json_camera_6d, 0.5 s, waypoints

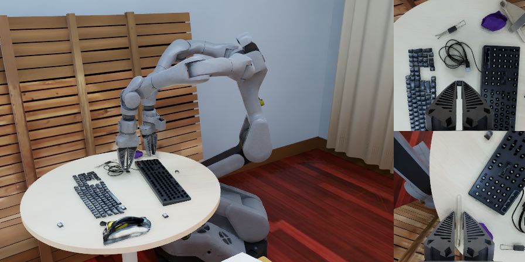R -241 115 1992, 1 94 34, -57 28 -77, 24. L -328 167 1731, -13 92 36, 88 -6 46, 13. Base. Camera 809, 0 -94 -34
{"right": {"position": [-0.241, 0.115, 1.992], "rotation": [0.824, 0.188, -0.535, -0.567, 0.284, -0.773], "gripper": 0.024}, "left": {"position": [-0.328, 0.167, 1.731], "rotation": [-0.451, -0.380, 0.808, 0.884, -0.063, 0.464], "gripper": 0.013}, "base": [0.000, 0.000, 0.000]}

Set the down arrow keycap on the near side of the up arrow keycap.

{"right": {"position": [-0.242, 0.118, 1.994], "rotation": [0.825, 0.190, -0.532, -0.565, 0.284, -0.775], "gripper": 0.025}, "left": {"position": [-0.147, 0.148, 1.780], "rotation": [-0.376, -0.341, 0.861, 0.925, -0.080, 0.372], "gripper": 0.009}, "base": [0.000, 0.000, 0.000]}
